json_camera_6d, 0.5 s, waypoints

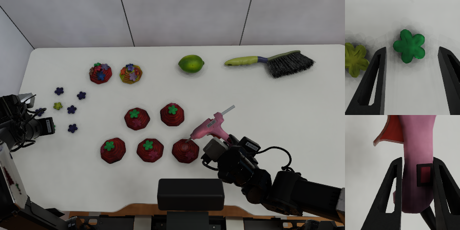R 151 70 746, -14 -48 87, 56 -76 -32, 24. L -407 33 889, -3 -9 100, 99 -15 1, 41. Camera 846, -5 -42 -91
{"right": {"position": [0.151, 0.070, 0.746], "rotation": [-0.813, -0.444, -0.377, 0.564, -0.760, -0.323], "gripper": 0.024}, "left": {"position": [-0.407, 0.033, 0.889], "rotation": [-0.148, -0.985, -0.092, 0.989, -0.150, 0.014], "gripper": 0.041}}

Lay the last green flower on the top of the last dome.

{"right": {"position": [0.154, 0.081, 0.765], "rotation": [-0.812, -0.445, -0.377, 0.566, -0.759, -0.323], "gripper": 0.000}, "left": {"position": [-0.406, 0.048, 0.922], "rotation": [-0.164, -0.982, -0.091, 0.986, -0.166, 0.021], "gripper": 0.043}}
